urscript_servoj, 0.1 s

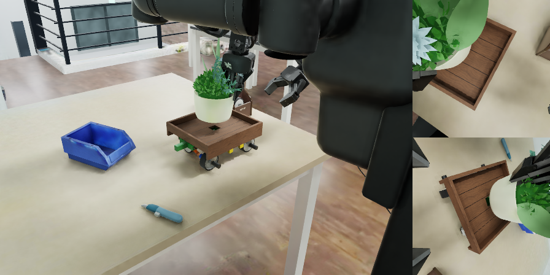R joints 10 -55 6 -134 -24 43 42, 345 -161 145, 28 69 -67, 93 -37 0, 100. L joints -96 17 -100 -95 155 68 70, 350 3 203, 10 5 -99, -84 -53 -12, 7. Camera -322 627 551, 69 -54 -47, -62 -79 0
servoj([0.1787, -0.9578, 0.0988, -2.3466, -0.4217, 0.7541, 0.7282]) # right
rq_move(15) # right
servoj([-1.6800, 0.2975, -1.7460, -1.6581, 2.7087, 1.1886, 1.2174]) # left
rq_move(238) # left

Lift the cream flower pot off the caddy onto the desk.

rq_move(17) # right
servoj([-1.6975, 0.4000, -1.7397, -1.7232, 2.7037, 1.2107, 1.2234]) # left
rq_move(255) # left
